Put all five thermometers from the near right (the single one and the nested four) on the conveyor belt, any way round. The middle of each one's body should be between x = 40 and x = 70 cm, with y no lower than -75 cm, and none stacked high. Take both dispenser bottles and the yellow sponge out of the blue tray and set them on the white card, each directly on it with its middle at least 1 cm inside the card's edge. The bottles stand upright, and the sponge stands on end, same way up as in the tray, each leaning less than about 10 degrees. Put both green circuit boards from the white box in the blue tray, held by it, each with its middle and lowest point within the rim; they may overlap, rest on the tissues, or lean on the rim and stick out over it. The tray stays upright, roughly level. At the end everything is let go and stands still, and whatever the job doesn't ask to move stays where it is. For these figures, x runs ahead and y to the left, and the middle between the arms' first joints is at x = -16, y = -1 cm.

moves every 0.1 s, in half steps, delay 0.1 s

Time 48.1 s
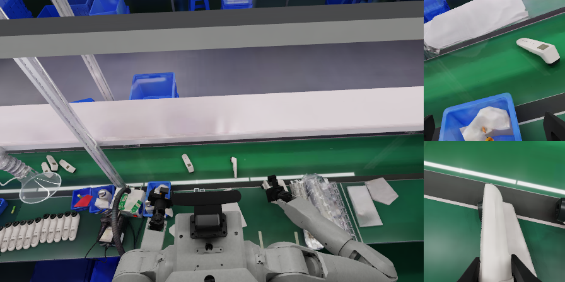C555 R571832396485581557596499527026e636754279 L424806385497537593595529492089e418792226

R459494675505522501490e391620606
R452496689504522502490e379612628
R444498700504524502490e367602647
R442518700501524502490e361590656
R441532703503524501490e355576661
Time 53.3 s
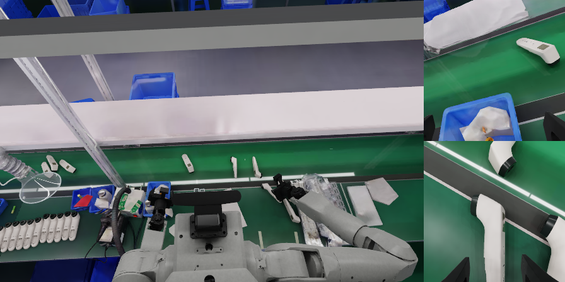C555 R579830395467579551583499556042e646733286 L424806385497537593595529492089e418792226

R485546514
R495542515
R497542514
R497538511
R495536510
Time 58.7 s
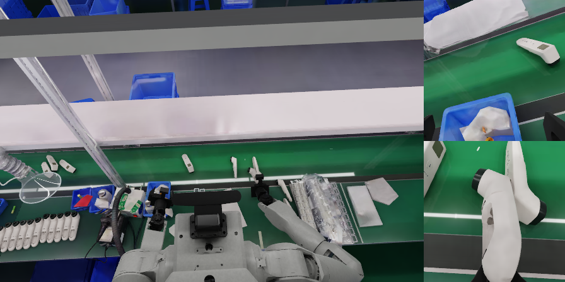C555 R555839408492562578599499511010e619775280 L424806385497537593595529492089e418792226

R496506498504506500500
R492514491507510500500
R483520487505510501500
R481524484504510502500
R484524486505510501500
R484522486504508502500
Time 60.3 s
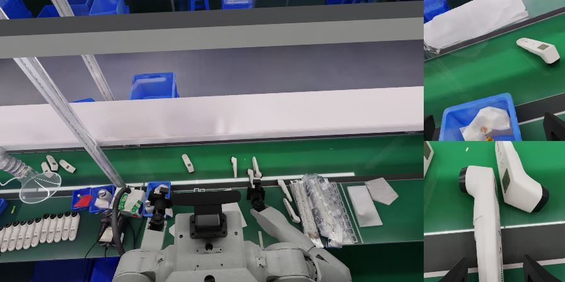C555 R552844407504554584600499496046e611782277 L424806385497537593595529492089e418792226

hold
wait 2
R498500513486498499500
R497502525472496501500
R497496542468494501500
R495492553468494501500
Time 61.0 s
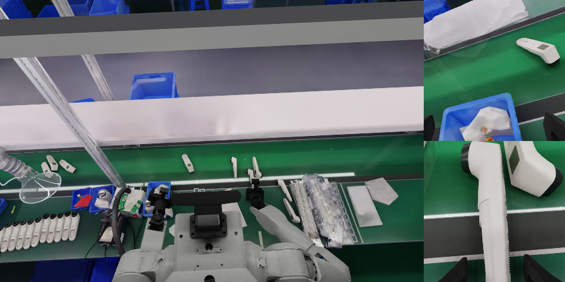C555 R551847406502566575600498499046e610782279 L424806385497537593595529492089e418792226

R499494552472496501500
R495496550478496502500
R497496533489498502465e478512530
R500494516498500501465e486508508
R499498503500500500478
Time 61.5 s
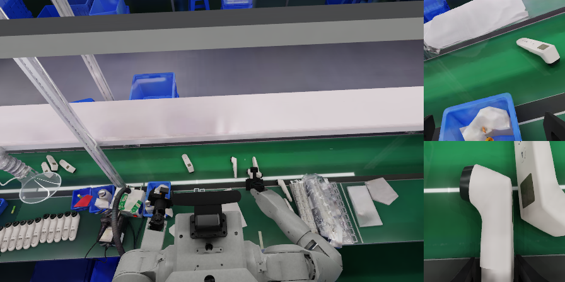C555 R550847416499579561600499503033e606784291 L424806385497537593595529492089e418792226

R499506494497500499486
R500504496499500498486
R500500500500500500486
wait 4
R493480507
R484460512
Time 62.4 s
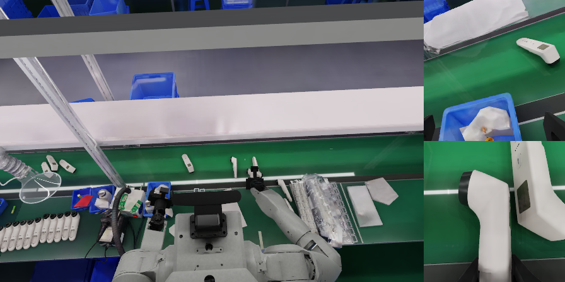C555 R551846417500579561600498502025e605785292 L424806385497537593595529492089e418792226

R473462544
R471472576502496503490
R480478609
R487484616503496501490
R489500593
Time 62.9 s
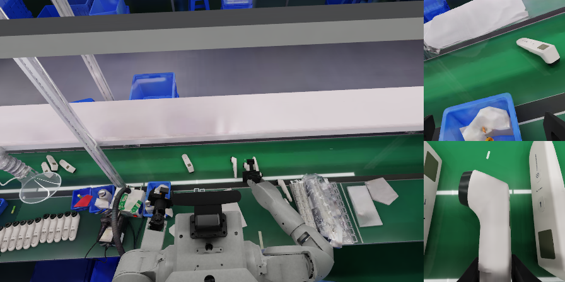C555 R546842429498580560600499505025e600786301 L424806385497537593595529492089e418792226

R491510569
R490522534
R493536507
R496524498500500500519e504496507
R500506500500500500519e507494507
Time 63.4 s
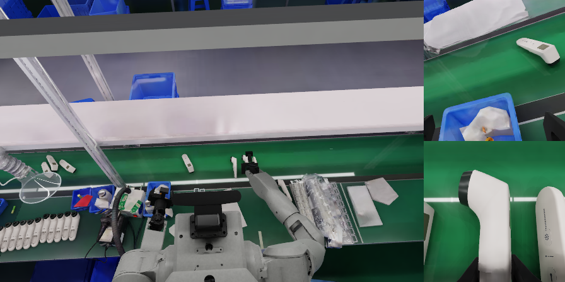C555 R545846442498579561600499505027e594786312 L424806385497537593595529492089e418792226

R501498502500500500515
R504492507
R506494506
R505496504
R504498502
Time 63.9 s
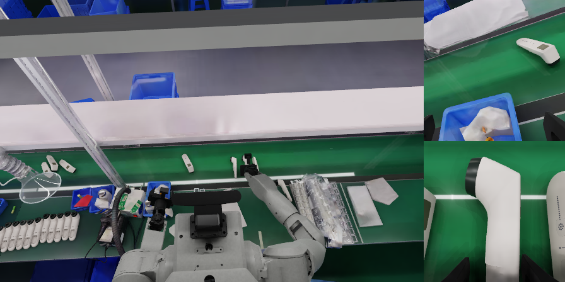C555 R544848440497579561600499506042e594786312 L424806385497537593595529492089e418792226

hold
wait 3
R500472500
R500444500
R503414498
R507402493
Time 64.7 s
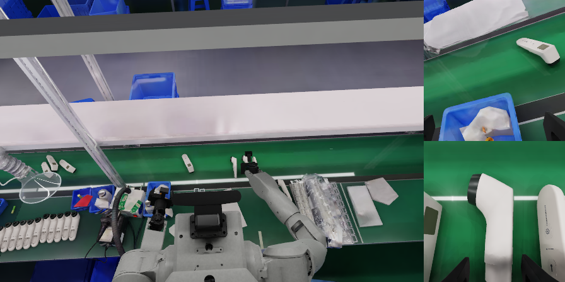C555 R544840441498579561600499505042e597784312 L424806385497537593595529492089e418792226

R539434464500494500500
R570470438500488500500e606442454
R608510408495486496500e633420430
R629518397497486495500e640402419
R633512388498484497500e643386408
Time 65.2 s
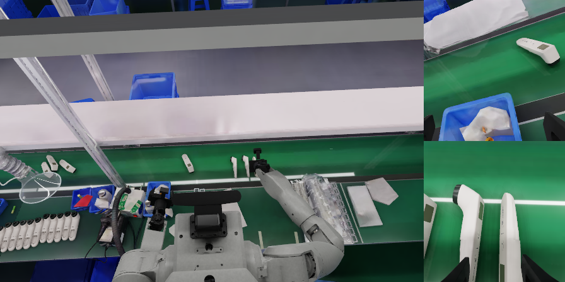C555 R556826434494578562600500510042e612775306 L424806385497537593595529492089e418792226

R643510377498482497500e644366402
R646512375496482498500e635356403
R625510391496484498500e611372421
R626506395498484497500e603362427
R602506410498486497500e582380443
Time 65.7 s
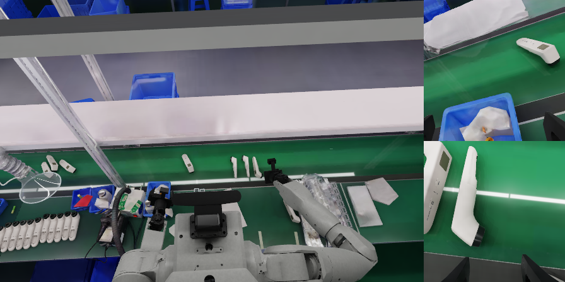C555 R575828418488578561598500518042e631758293 L424806385497537593595529492089e418792226

R599508409497486495500e575374450
R574510429495490496500e552406466
R573510432496490498500e545402475
R551510453496494498500
R542512461495496496500
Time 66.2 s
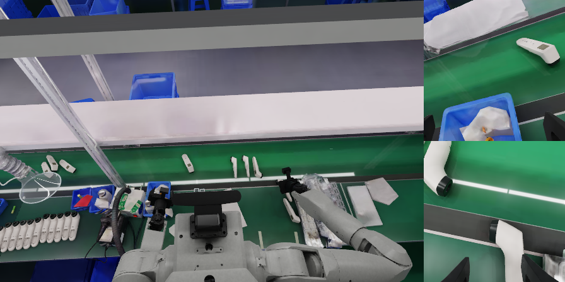C555 R593828404484578560596499526042e644737285 L424806385497537593595529492089e418792226

R527510464497496499500
R518506475
R512506485
R500506493
R497506495
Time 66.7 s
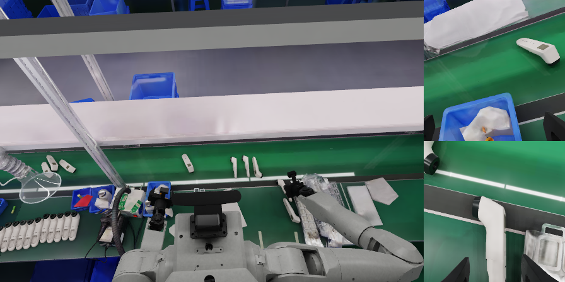C555 R598828399484579559596498529042e647728284 L424806385497537593595529492089e418792226

R498504497
R497504495
R498504497
R498504497
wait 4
R500528504
R502554511
R500566512
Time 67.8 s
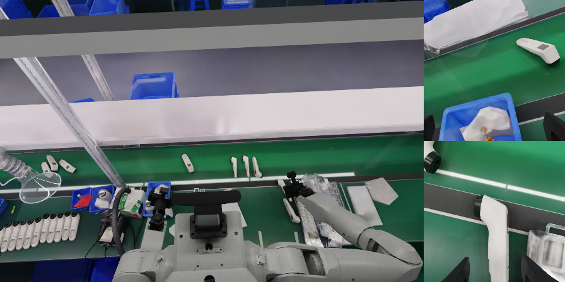C555 R598831400484579559596498529042e646731283 L424806385497537593595529492089e418792226

R494564509
R496552512
R499544517
R501524513503500501468
R500508507503500501468
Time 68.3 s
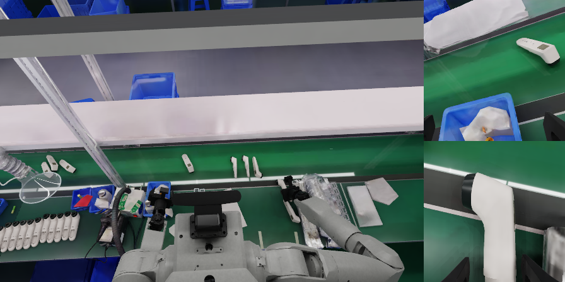C555 R598846401484580558596499528036e641745282 L424806385497537593595529492089e418792226

R500498504500500500481
R500496504500500500486
R500496504502498499486
R503496505502498499486
R502496503
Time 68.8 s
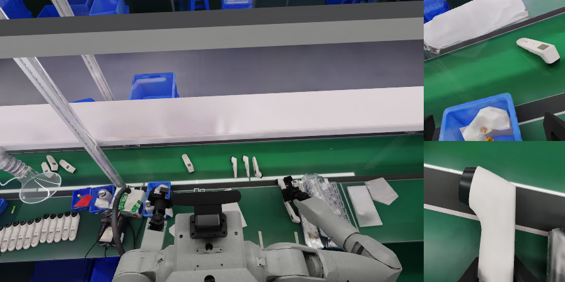C555 R597847401483579558596500529025e640747282 L424806385497537593595529492089e418792226

R502496503
hold
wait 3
R496474509
R493448516
R497454553500508500490
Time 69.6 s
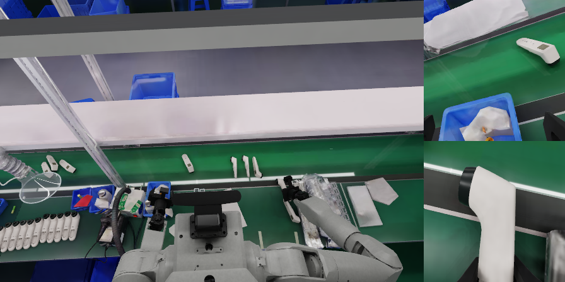C555 R597845401483580557596500529025e640747284 L424806385497537593595529492089e418792226

R509464595502514499490
R509482619504518502490
R496494582505512504490
R498500581504512502490e451564539
R502502560500510500490e460548531
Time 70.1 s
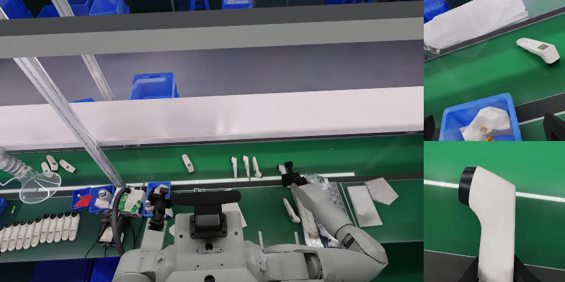C555 R599838421489579560598499519025e634755292 L424806385497537593595529492089e418792226

R505510581498516501490
R500502608501516502490
R504508610504516502490
R500516596504514502490e434544573
R494528551501506502490
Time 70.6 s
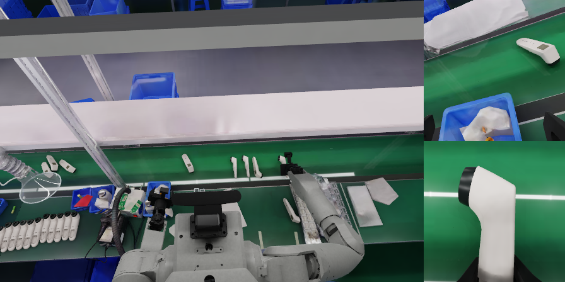C555 R603841441497579561600498507025e623766303 L424806385497537593595529492089e418792226

R489540513
R491534494498500501519
R502520492497502499519
R496506498498500501515
hold
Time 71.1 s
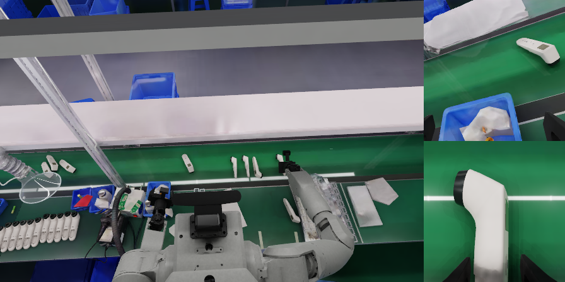C555 R602847444498579561600499506041e617770309 L424806385497537593595529492089e418792226

R498504497
R496504498
R497504499
R497502499
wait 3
R502472499
R500444500
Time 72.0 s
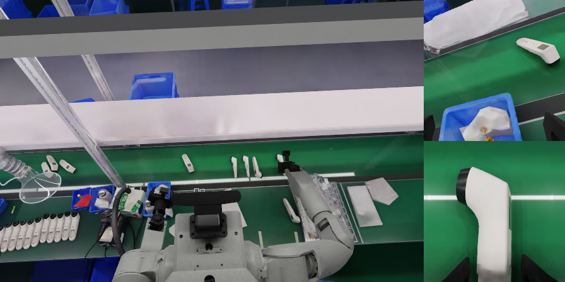C555 R601847444497580560600499506042e618769309 L424806385497537593595529492089e418792226

R501412497
R511400491
R510426447502496499500
R508466401501490497500
R507508355498488497500e581428394
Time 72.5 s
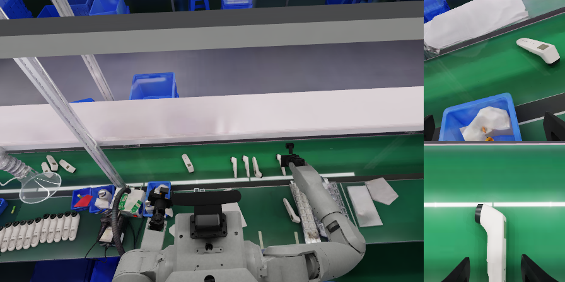C555 R601824443496577564600500507042e625763304 L424806385497537593595529492089e418792226

R502528327493486497500e585408387
R505516343496486498500e578404401
R501506359497486499500e568402416
R505500370499488498500e564396428
R502502372499488498500e558394438
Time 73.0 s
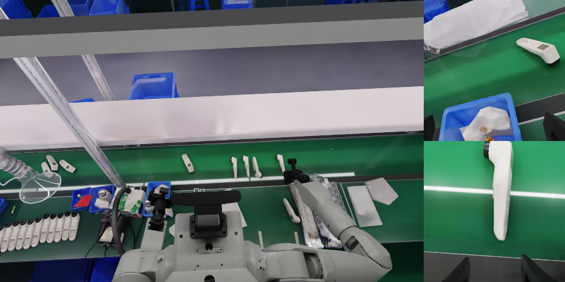C555 R602829418492579561599500513042e637751287 L424806385497537593595529492089e418792226

R498504377497488499500e553390449
R498510377496488498500e550386460
R496510397496490498500e540404473
R498506405496490498500e537400484
R498504412497492499500e534396498
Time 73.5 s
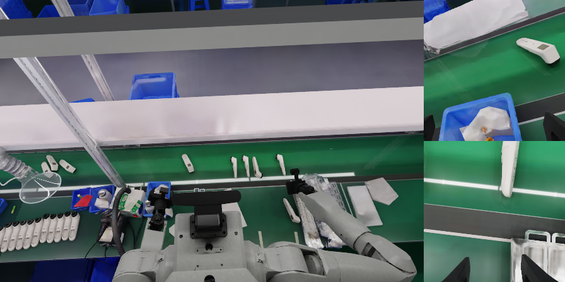C555 R602828402489578561598499518042e645735280 L424806385497537593595529492089e418792226

R498506424497492499500e527406507
R501508425496492498500e525396522
R500508427496492498500e521388539
R501506436496494498500e515398547
R500500408498492497500e507352587
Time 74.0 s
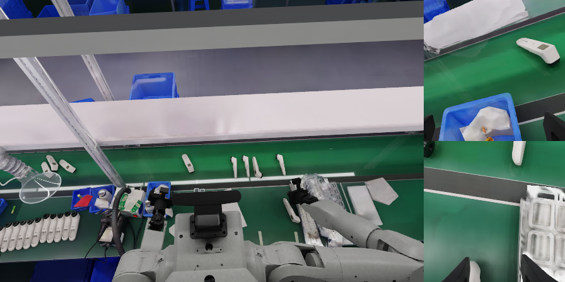C555 R602829387486579559597500523042e650716283 L424806385497537593595529492089e418792226

R503488397503490498500e499342594
R502492365502486499500e492338599
R503502360498486497500e490364583
R504508364495488499500e488394564
R505502408496492498500e489430544
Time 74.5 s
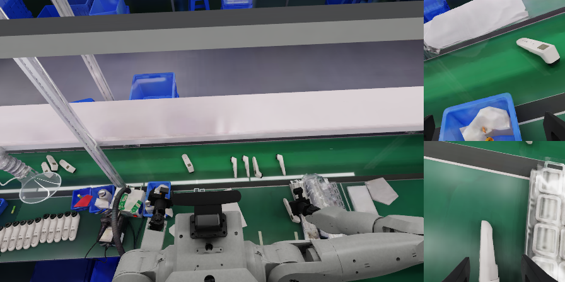C555 R601828373483578561596499528042e651697293 L424806385497537593595529492089e418792226

R505496459e492462526
R502492499
R500494507
hold
hold
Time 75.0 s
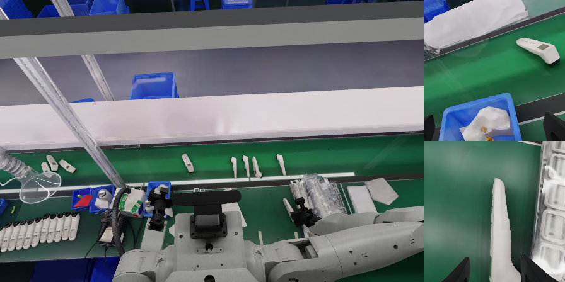C555 R602829362482580558595499531042e650691297 L424806385497537593595529492089e418792226

hold
R498512520500500500505
R495528538500500500505
R493542542
R495558522
R497568502495504503500e499626409
R497570502e490628410
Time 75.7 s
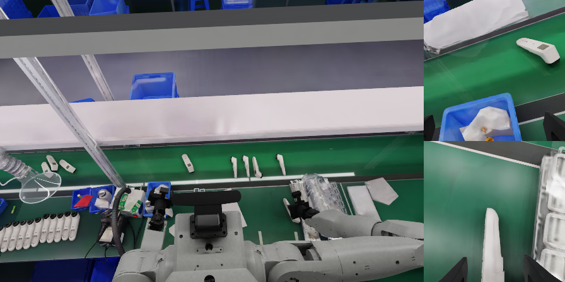C555 R601834372482579559595498532046e651705288 L424806385497537593595529492089e418792226

R495564508e483624419
R492558514e479614431
R493538511501502502464e482578455
R495520508501502502465e488542477
R497506502501500502478
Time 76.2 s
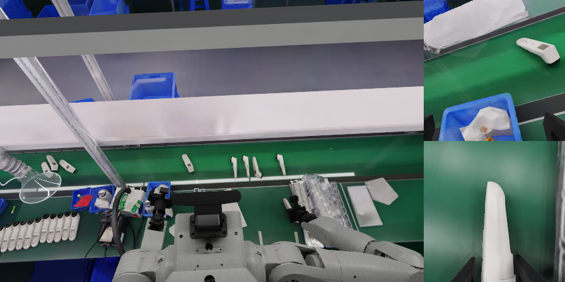C555 R601847371483580558595499530028e649725275 L424806385497537593595529492089e418792226

R498496501501500502487
R498496501501500502487
R500500500500500500487
hold
hold
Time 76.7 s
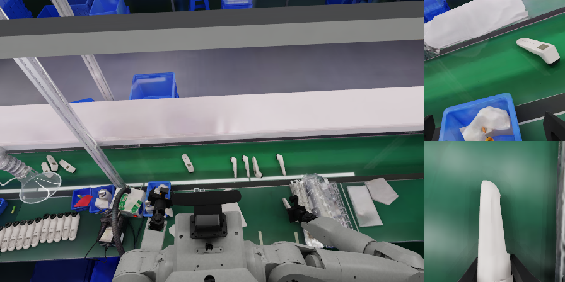C555 R600846372482579558595499530024e649725275 L424806385497537593595529492089e418792226

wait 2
R487476506
R474450511
R467452541500502500490
R478474549
R475490560504508502490
R476492550504508502490
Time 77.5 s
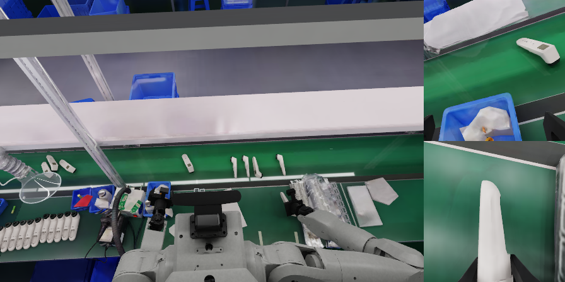C555 R595839379484580558596499528024e648726276 L424806385497537593595529492089e418792226

R478494560504508502490
R479498565501508502490
R479496581503510501490
R473494578504510502490
R472494581504510502490
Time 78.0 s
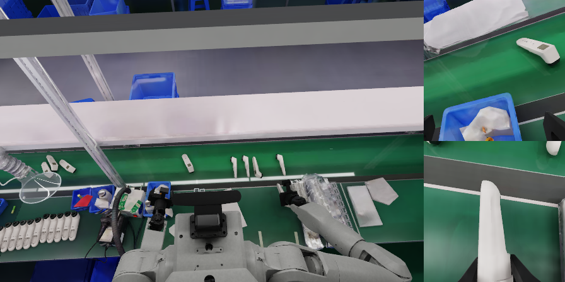C555 R591839393488580559598499521024e641744275 L424806385497537593595529492089e418792226

R475496574503510501490
R476496583503510501490e446584531
R477494573503508501490e449572531
R468500597502510503490
R466500624501512502490
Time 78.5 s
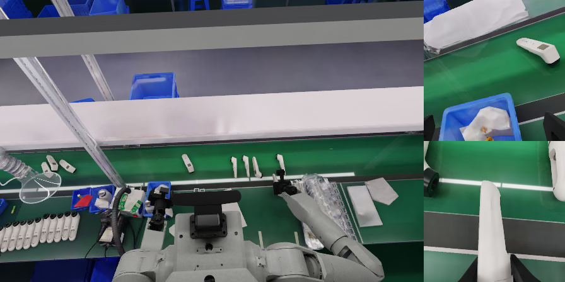C555 R586840409493580560599499514024e630762282 L424806385497537593595529492089e418792226

R469492657503512501490e413574612
R465492674504510502490e404566631
R468498667504508502490e409552631
R468512655503508501490e411542627
R471526614e427530599
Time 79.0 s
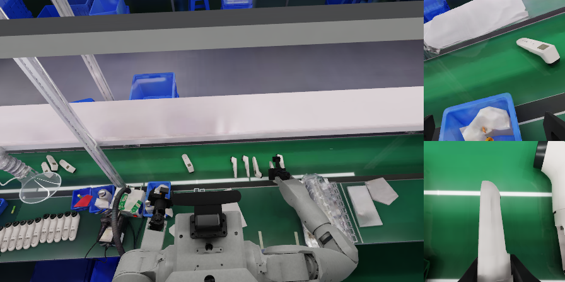C555 R584841430497579561600499507024e619773296 L424806385497537593595529492089e418792226

R477536577e444522569
R483522541501500502519e469512538
R492502514501500502519
R500500500500500500515
hold
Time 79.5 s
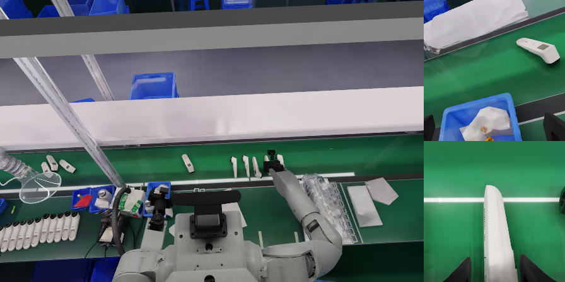C555 R579846445497579561600500506041e609777310 L424806385497537593595529492089e418792226

R502504499
R502504499
hold
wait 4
R500470500 L489502478494498494483
R500440500 L477506458488496491483
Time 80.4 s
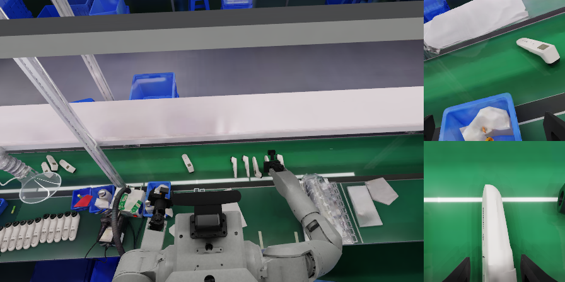C555 R579846445497579561600499506041e609777309 L424805385497537593595529492085e418792225

R500410496 L469506442484496489493
R503394493 L472512435480496486500
R502418466508484505500 L474510434482496485500
R500448439512468509500e594426447 L472508435482494485500
R515478390512454509500e622390416 L472510435482494485500
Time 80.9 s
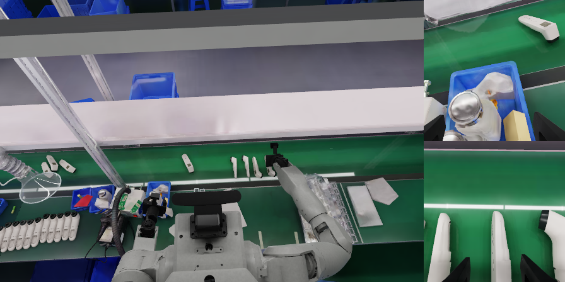C555 R578823443491575565599502511041e617771305 L416807371498550586598517492072e418787216

R520492375512452509500e616384410 L472510435482496485500
R512484385515454509500e597392422 L485506460488498491500
R512478382515452509500e592384425 L482506459488496491500
R510486393511456507500e573396439 L492504475493498493500
R510488390512456509500e565392446 L482500462490496492500
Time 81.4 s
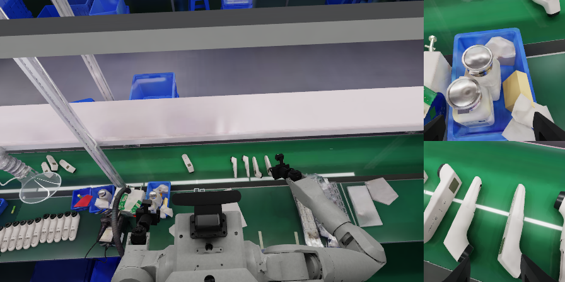C555 R579821424466568565592507540041e635753292 L411808360501561580600506494072e419782209

R511486411511464507500e550408463 L487504471491498496500
R513488410510466505500e543408471 L487506468491498494500
R509492427508472505500 L493502481
R508494418509468506500 L491502473492498495500
R506492433509474506500 L492502479493498497500
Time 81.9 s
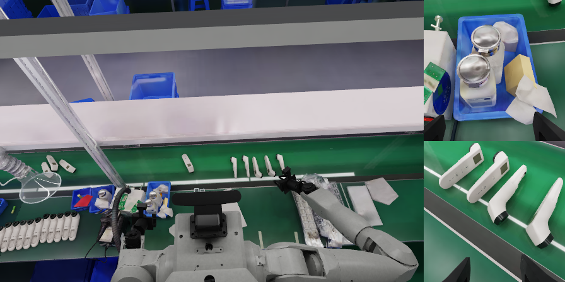C555 R580817404442557558575508566041e646732284 L407809353503565576600501495072e420779205

R509494415509468506500 L496500490
R507492435508474505500 L502500499
R510490412510464505500
R508482394515454509500
R513486379513452511500
